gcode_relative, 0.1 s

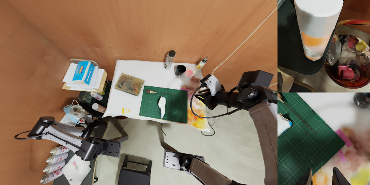R 335 -256 160, 38 42 -82, 72 -69 -2, 25. L 169 454 -241, 73 14 -66, 31 -94 14, 97. Camera 133 -13 643, 34 12 -93, 15 -99 -7

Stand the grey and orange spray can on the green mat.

T1 G91 G1 X0.0 Y0.0 Z0.0 A0.0 B0.0 C0.0 S25.0
T2 G91 G1 X-0.3 Y1.3 Z-3.0 A0.5 B-0.2 C-0.1 S98.2
